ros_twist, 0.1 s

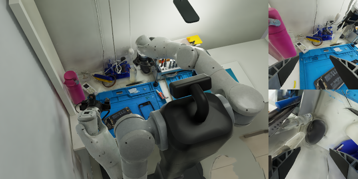R 630 -42 82, 37 -8 -93, -36 90 -23, 77. L 355 287 177, 77 -25 -58, -28 -96 5, 80. Camera -252 271 1168, 52 -15 -84, -28 -96 0

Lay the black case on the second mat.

right_twist: {linear: {x: -0.016, y: -0.014, z: -0.037}, angular: {x: -0.03, y: 0.07, z: -0.15}}
right_gripper: {position: 0.078}
left_twist: {linear: {x: 0.000, y: 0.000, z: 0.000}, angular: {x: 0.00, y: 0.00, z: 0.00}}
left_gripper: {position: 0.080}
